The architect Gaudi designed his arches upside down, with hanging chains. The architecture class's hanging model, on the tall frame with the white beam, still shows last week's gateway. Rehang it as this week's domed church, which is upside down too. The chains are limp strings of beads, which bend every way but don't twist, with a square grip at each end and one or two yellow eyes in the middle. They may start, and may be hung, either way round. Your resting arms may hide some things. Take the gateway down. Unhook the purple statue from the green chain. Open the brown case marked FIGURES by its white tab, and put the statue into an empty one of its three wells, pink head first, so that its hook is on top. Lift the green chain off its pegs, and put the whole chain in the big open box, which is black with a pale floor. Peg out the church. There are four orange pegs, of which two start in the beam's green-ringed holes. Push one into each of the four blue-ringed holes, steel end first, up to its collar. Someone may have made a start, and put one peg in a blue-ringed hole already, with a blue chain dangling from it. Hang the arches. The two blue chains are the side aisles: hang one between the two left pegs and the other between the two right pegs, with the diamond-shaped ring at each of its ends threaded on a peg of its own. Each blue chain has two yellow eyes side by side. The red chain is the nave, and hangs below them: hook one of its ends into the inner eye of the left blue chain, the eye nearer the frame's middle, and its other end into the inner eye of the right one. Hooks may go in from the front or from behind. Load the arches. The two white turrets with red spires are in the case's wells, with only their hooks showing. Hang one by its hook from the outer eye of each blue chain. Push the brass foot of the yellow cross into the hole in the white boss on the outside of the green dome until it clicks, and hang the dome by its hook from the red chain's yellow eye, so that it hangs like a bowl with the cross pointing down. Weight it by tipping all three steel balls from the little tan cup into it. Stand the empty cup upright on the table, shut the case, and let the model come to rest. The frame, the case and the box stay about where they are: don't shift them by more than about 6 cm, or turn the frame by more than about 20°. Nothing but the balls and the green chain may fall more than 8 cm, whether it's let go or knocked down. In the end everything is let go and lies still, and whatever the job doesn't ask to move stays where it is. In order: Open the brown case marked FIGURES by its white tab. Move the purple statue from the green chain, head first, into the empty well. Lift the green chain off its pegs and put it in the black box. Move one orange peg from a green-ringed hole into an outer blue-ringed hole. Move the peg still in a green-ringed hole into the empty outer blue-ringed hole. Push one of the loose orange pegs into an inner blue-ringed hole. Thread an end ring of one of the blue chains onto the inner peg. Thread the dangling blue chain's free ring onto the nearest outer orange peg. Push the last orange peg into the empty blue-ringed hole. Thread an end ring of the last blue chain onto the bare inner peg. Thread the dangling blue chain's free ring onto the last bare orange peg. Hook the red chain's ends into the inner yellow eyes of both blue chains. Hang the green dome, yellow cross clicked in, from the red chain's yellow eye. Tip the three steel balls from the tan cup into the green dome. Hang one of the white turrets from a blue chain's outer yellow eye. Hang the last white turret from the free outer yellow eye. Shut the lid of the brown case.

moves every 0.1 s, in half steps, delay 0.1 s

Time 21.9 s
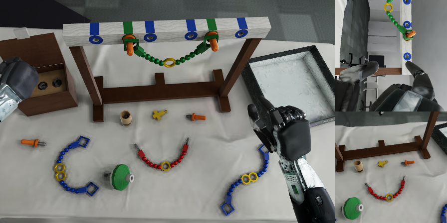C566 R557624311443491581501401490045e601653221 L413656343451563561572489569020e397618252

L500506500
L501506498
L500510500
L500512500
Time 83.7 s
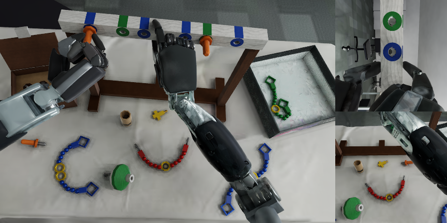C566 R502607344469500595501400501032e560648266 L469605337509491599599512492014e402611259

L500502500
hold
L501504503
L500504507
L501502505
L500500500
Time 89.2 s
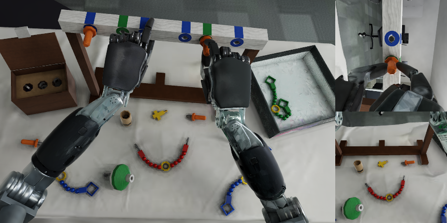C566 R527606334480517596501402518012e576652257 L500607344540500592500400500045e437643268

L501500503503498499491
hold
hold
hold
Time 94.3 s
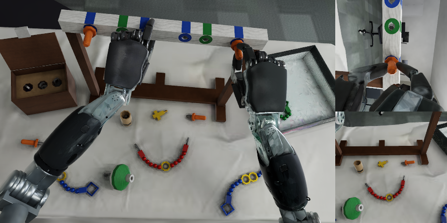C566 R543606332480517596500402518012e584653251 L500607345540500592500400500031e438643268

R500498507
R500498504
R500500500
hold
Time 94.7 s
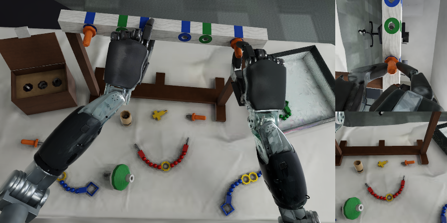C566 R543606333480517596500402518012e584653251 L500607345539500592499400500031e438643268

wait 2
R500500500500500500521 L500500500502500501524
R499500497500500500521 L500500500502500501524
R498498487500500500511 L495500488502500501512
R499496478500500500505 L489500475502500501505
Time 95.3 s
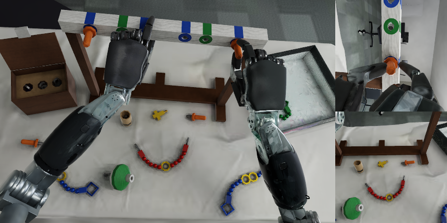C566 R543605332480517596501402518020e585653250 L500607344540500592499400500042e437644267

R500498456 L474506453501500503500
R499498437 L463510432
R499544446474496506500 L452546440482508527500
R500590461448494514500 L446582453466514550500
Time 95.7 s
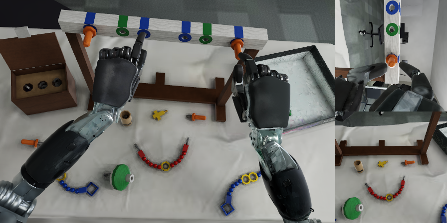C566 R542606323479520596502402521020e587655246 L494610334541505591504400504042e429646263

R502610473443494518500 L439594462466514554496
R502612480444492516500 L439598465466514554500
R506614494442494520500 L438598467465514556495
R508614507443498522500e505506480 L441598466465516556500
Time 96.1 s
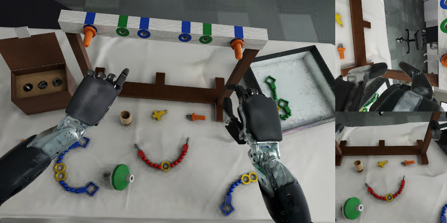C566 R542629318469554578511420559020e588659237 L483630325541545579543414527042e411642255

R506614513443498522500e505500491 L441598466465516556494
R507616516444498521500 L441598466463514555500
R512594519446500522500 L440596468463514555495
R519570518447500524500e510482522 L439596469464514553500
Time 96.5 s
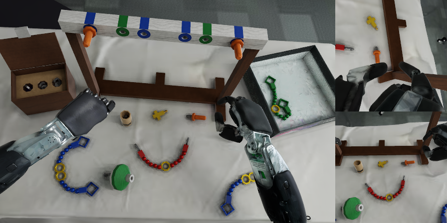C566 R544652320456575550520454587021e587660236 L471651318524579557576448539035e402635250

R522538517455502522500e523470527 L448584474470512547500
R526524515460502516500 L455574478473512542500
R518516513470502515500 L466556483479508532500
R517512510477502512500 L472542488486506524500
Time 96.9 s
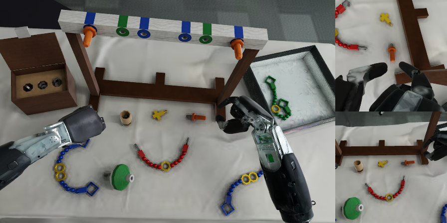C566 R548662323443579523526491596021e590656241 L460670311497594535592489538033e400631250

R512508507484500507500e525472512 L480530491490506517495
R510502506491502504500e532468509 L485522494492504514495e499484509
R508502502 L492512498496502507500e499484509
L494500503
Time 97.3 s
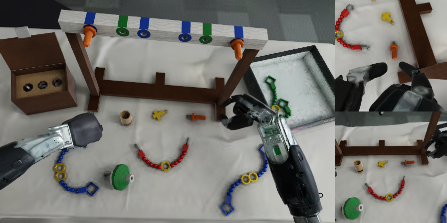C566 R549663324440578516527500596021e592653243 L457675309489595529593500536028e400630251

L496498502
L498500503
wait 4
R498512503 L498512503
R496526507500498500500 L498524503
R487554511499496502500 L498542503
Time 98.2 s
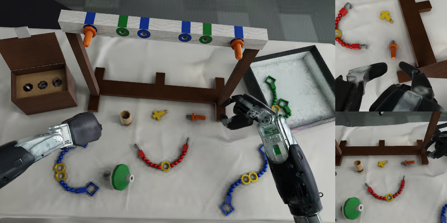C566 R549664325440578516527500596021e592653243 L457676310489595529593500536028e400630252

R481578517500494500500e490502510 L497556505
R469574514e488500514 L498550503
R466560510 L499536502
R465542508 L499522502
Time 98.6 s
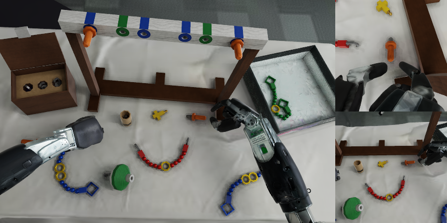C566 R545678328439578515524500597021e589654245 L457685312489595529593500536028e402633252

R474532506 L500516500
R481520505 L500510500500500500492
R485516503 L499508497499500502492
R492508502500500500494 L499506497500500500491
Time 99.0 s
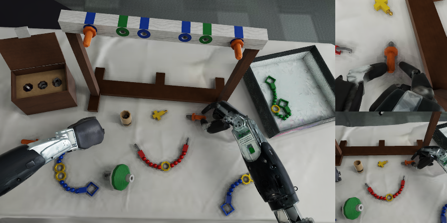C566 R540684329439578515524500597021e585656247 L457688312489595530593500536021e403635252

R496504500500500500494 L499506497500500500494
R498500499500500500489e508492502 L499506497498500499489
R498500499500500500491e510492503 L500506496498500499492
R502500501501500498489 L500506496
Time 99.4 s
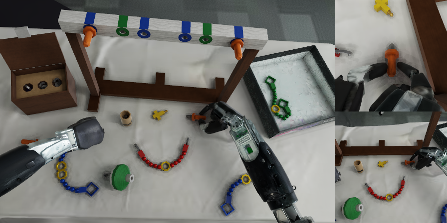C566 R539685329439578515524501597014e584656247 L456688312489595530593499536009e403635252

R500500500500500500491 L500504496
R500500500500500500493 L499504497
R500500500500500500493 L501504498
R500500500500500500493 L502504497
L499504497
L499504497
L500504496
L499504497
L499504497
L500504496
L499504497
L499504497
R500488496 L503498499
R501476494 L508492502500498500498
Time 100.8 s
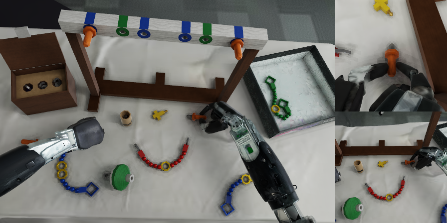C566 R539685329439578515524500597012e585655247 L456688312489595530593499536008e403635252

R498448487503498499493 L523494504500486500498
R494424483504496498493 L539496504501474498498
R483420486524484482493 L548498505501470498498
R471424490544472468493 L548498505501470498498
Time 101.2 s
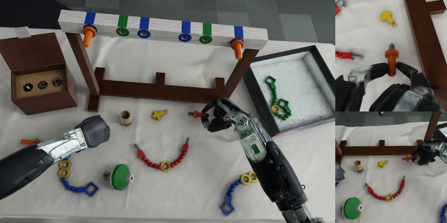C566 R538673327442579517521495598012e589652247 L461688313485595528587500549007e407638254

R466426492549468464493 L548498505501470498498
R465428493548470461493e524450526 L545498505500470500498e538502531
R465428493548470461493e522446529 L544498504500472500498e537494533
R465426493550468462493 L541498505500474500498
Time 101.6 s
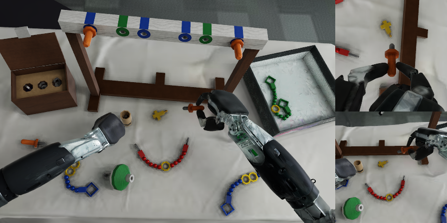C566 R531656325461584537490456589012e594643251 L472687314478595524572499570007e415640260

R465426493549468464493 L529502503500484500498
R465428493547470463493 L512504503502494501498e513478521
R462428494548470461493 L503504499e504476516
R460428493548468461493
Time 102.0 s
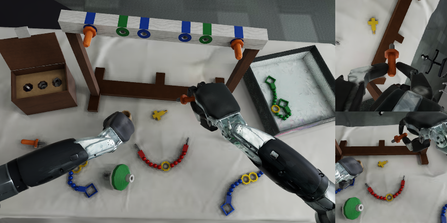C566 R524643324472578556460437567012e596633256 L476688314477595522566498575007e419638264

R460428493549468464493
R458430492549470464493
R461440491549486459493 Le501472514
R465448493553500457493 Le502466517
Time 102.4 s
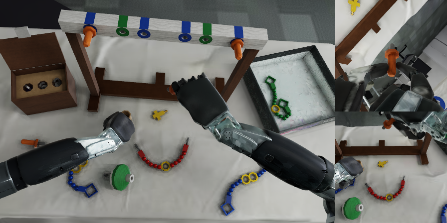C566 R516629323479560577431435532012e595623262 L476688314478595522566498575007e419636265

R461452491552504458493
R459452490552504458493
R458454489552504458493
R458456489550506457493 Le505474512
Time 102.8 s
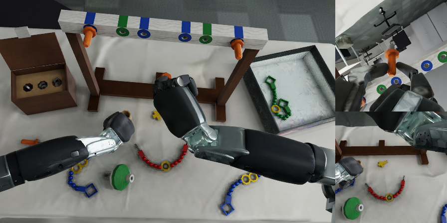C566 R509618322497530595413452513012e588614269 L476688314477595522566498575007e419632267

R457456491551506456493 Le505468515
R457456491553504457493
R462460494549504459493
R467470497544506463493e467534513
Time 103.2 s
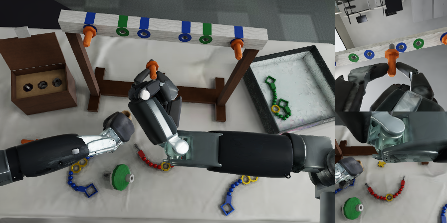C566 R500608320505485599401484503012e579609274 L476688314477595522566498575007e420627269

R475480507534506473493 Le506478510
R482488515523504481493 Le509474512
R489494531513502489493
R496502544e490534501
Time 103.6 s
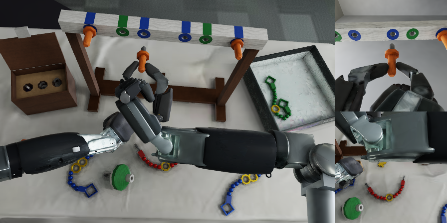C566 R496605322505466594400498504012e575612276 L476688314477595522566498575007e421625270

R501506535e494542499
R503510523 Le507482508
R499502509 Le507482508
R498500503
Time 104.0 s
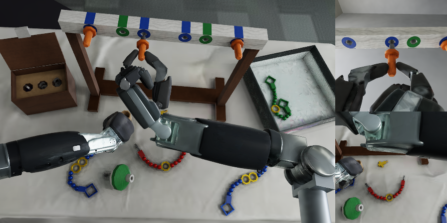C566 R496605328505465594400499505012e573616276 L476688314477595522566498575007e421623271

hold
hold
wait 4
R501502503500498500493
R500502507
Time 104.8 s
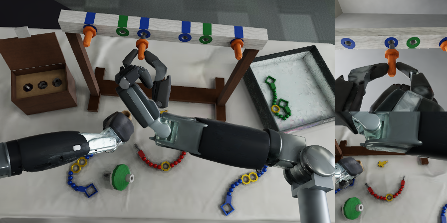C566 R495605329504465594400499504012e573616276 L476688314477595522566499575007e421622271

R501502510
R502502508e499522497
R502502508e498528496
R503506511
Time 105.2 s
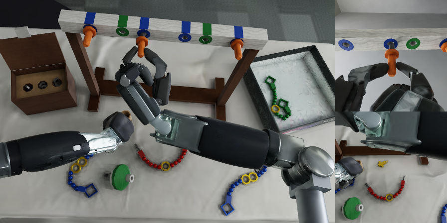C566 R495605330503465593400499503012e573618276 L476688314477595522566499575007e421622271

R500500500
R500500500
hold
hold
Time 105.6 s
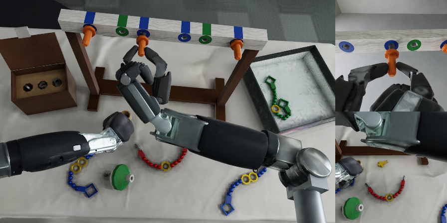C566 R496606331504465594400499504012e572620275 L476688314477595522566499575007e421622271

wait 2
R499500497
R499502495
R497504494
R498506496498502499493
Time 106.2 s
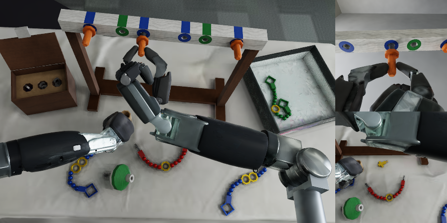C566 R496606331504465594400499503012e572620275 L476688314477595522566499575007e421622271

R497506498e494518499
Re495518497
hold
hold
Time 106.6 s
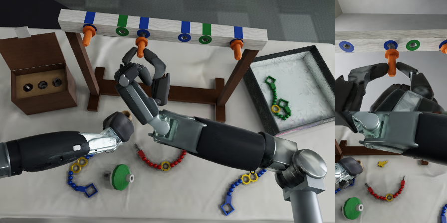C566 R495606330505465594400499504012e572622275 L476688314477595522566499575007e421622271

hold
R501504503
R500502507
R501502510
R500500500
R500500500500500500493
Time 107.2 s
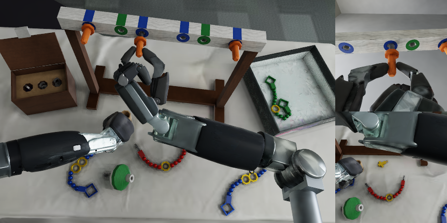C566 R495606331504465594400499503012e571622275 L476688314477595522566499575007e421622271

hold
hold
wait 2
R500498496 L502500501500500500514
R500496488 L502498501500500500510
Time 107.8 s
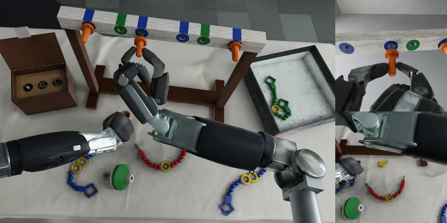C566 R495606331503465594400499503012e571622275 L476688314477595522566499575007e421622271

R497496489500506500493 L502498501500500500516
R496496495499510497493 L503498499498500499513
R496496500501506498493 L504486498498500499507e505474507
R497498505e492516498 L505476496e504464509
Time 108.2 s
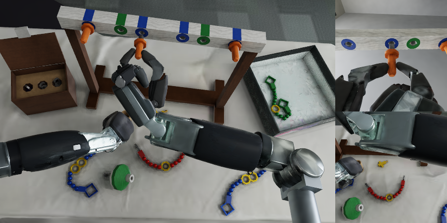C566 R494606329507466594400500507012e570622276 L475688314477595521565499576015e421621272

R498500503e495518497 L508450498
L511434493
L503420502513502489506
L497414510524502479506
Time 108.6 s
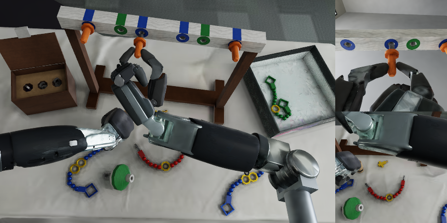C566 R494606330508465593400500508012e569624275 L476678313478595522565498576016e419613272

L481406521535502467510e439456465
L474398529546504457509e428464449
L466394531548502456510
L465396528547502455508
